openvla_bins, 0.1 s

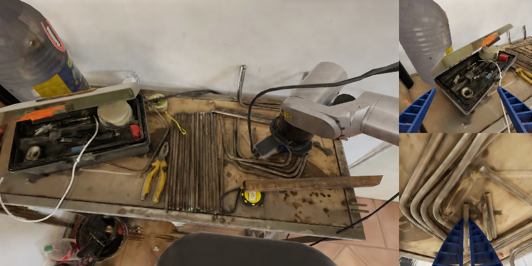R 259 45 666, 14 41 90, -46 -78 43, 7. L -496 60 441, 52 -58 62, 84 48 -26, 102. Camera 622, 0 -49 -87

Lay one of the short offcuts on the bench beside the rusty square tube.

128 126 124 128 128 128 0 128 128 128 128 128 128 255
